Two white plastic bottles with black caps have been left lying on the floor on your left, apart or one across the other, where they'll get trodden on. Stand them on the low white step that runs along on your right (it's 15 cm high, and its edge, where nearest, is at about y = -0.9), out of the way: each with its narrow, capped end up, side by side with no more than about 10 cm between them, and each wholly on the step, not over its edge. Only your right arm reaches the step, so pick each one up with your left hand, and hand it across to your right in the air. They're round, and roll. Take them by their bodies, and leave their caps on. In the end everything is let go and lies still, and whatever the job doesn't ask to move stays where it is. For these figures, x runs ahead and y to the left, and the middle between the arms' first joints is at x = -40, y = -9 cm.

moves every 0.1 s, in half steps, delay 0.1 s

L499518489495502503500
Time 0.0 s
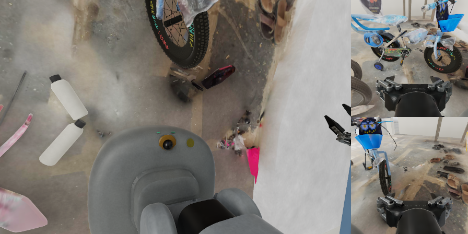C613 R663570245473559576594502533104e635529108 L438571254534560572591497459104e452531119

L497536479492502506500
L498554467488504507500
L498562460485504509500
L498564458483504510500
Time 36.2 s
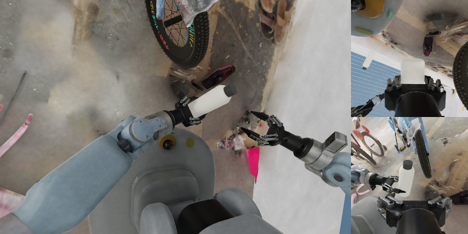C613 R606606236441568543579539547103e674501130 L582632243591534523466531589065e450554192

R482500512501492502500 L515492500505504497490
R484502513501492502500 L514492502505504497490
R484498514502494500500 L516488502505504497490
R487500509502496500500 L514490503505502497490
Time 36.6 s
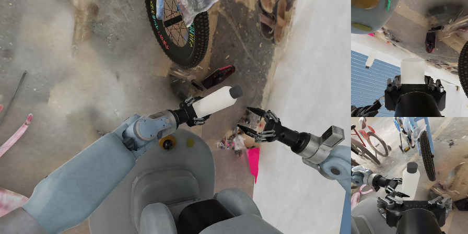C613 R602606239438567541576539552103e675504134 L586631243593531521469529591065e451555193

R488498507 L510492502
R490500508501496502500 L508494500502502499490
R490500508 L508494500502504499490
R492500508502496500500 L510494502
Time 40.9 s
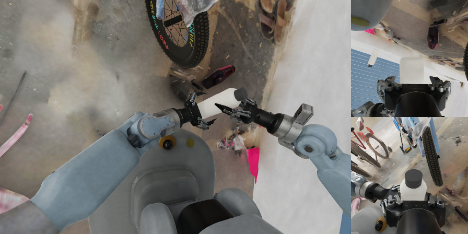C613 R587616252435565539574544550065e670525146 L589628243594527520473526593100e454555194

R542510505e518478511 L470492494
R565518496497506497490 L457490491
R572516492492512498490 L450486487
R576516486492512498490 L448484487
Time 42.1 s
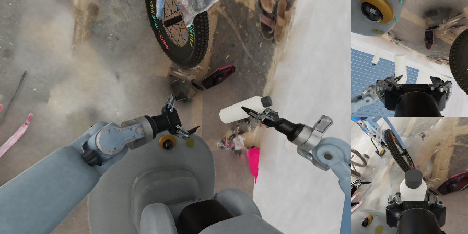C613 R625622245451573548586547519065e675508137 L566620239594528520473526593103e434543189

R573510480491524494490 L477494492
R571508479491524494490 L483496494
R571508479491526494490 L489498495
R570506479491526494490 L493500496
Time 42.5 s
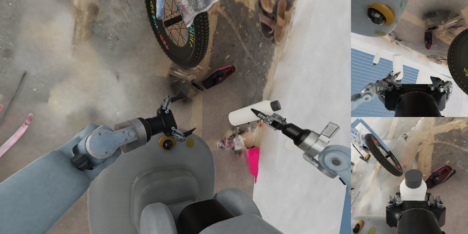C613 R640623241462578550590543501065e673504132 L562619239594528520473526593103e432540188

R570506479494524492490 L495502497
R573504480494526492490 L497502497
R570506479494526492490 L497502497
R567506480494524492490 L497502497
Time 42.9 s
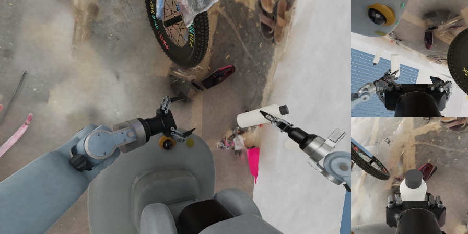C613 R654625236476582552591538482065e670503126 L561618238594528520473526593103e431540188

R567504480494526492490
R573504480494528490490
R572506477495528488490
R571504479495526488490
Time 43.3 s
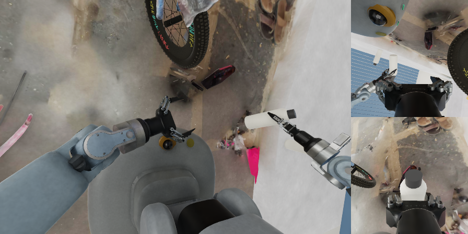C613 R669626232491585551588531464065e667504121 L561619238594528520473526592103e431540188

R570504479495526488490e489504487
R573504480497528489490
R572506477497528489490
R574506478495528486490
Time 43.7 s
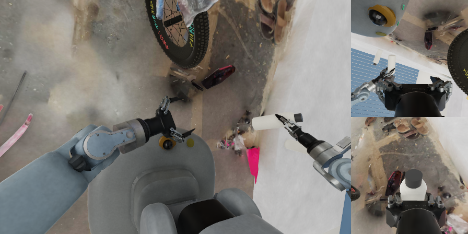C613 R683627227507587549581523447065e664506118 L561619238594528520473526592103e431540188

R575502482498528485490
R573502482497528487490
R574506478497528487490
R575504480500528485490
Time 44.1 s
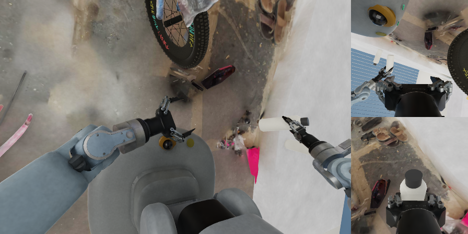C613 R695627223523587544573515433065e661509116 L561619238594528520473526592103e431540188

R574506476497528487490
R572508475497526487490
R574506478500526485490
R566508476499524487490e482538508
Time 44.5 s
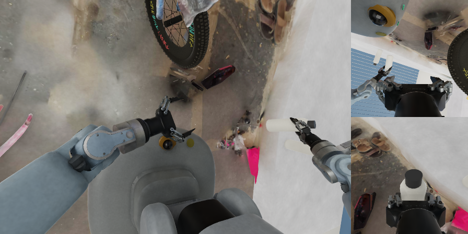C613 R712628218541584536558507419065e658516117 L561619238594528520473526592103e431540188

R568508476499524489490e483540510
R574506478499524487490
R576504478500524485490
R572508475499524487490
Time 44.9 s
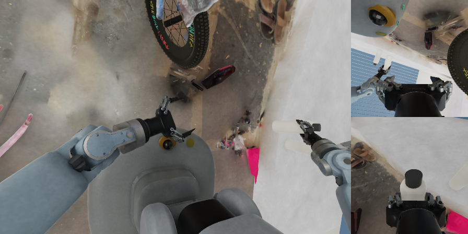C613 R726628214553580528544502410065e656523120 L561619238594528520473526592103e431540188

R573510473499524487490
R573508473499522487490
R571512473501522490490
R573512473501522490490
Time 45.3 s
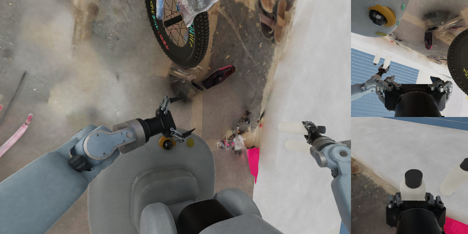C613 R740630210564575519530499405065e655529125 L561619238594528520473526592103e431540188

R573512473499522487490
R571512473499520489490e492538539
R571514473501520490490e493536542
R572516471502520490490
